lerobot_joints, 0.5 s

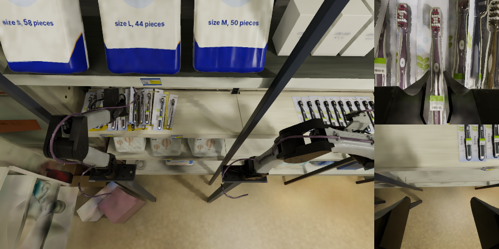R joints -94 93 87 -88 -55 -95, 99 -591 228, 82 -2 -58, -2 -100 0, 87. L joints -4 82 32 4 -8 -8, 328 309 41, 69 10 -72, 14 -99 -1, 18. Camera -197 -26 898, 46 -1 -89, 1 -100 2
{"right_j1.pos": -94.1, "right_j2.pos": 92.9, "right_j3.pos": 87.5, "right_j4.pos": -88.4, "right_j5.pos": -54.7, "right_j6.pos": -95.1, "right_grip.pos": 100, "left_j1.pos": -3.6, "left_j2.pos": 82.1, "left_j3.pos": 31.7, "left_j4.pos": 3.7, "left_j5.pos": -8.1, "left_j6.pos": -8.3, "left_grip.pos": 20}

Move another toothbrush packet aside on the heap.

{"right_j1.pos": -94.1, "right_j2.pos": 92.9, "right_j3.pos": 87.5, "right_j4.pos": -88.4, "right_j5.pos": -54.7, "right_j6.pos": -95.1, "right_grip.pos": 100, "left_j1.pos": -12.7, "left_j2.pos": 74.7, "left_j3.pos": 46.7, "left_j4.pos": -19.3, "left_j5.pos": -12.9, "left_j6.pos": -13.4, "left_grip.pos": 0}
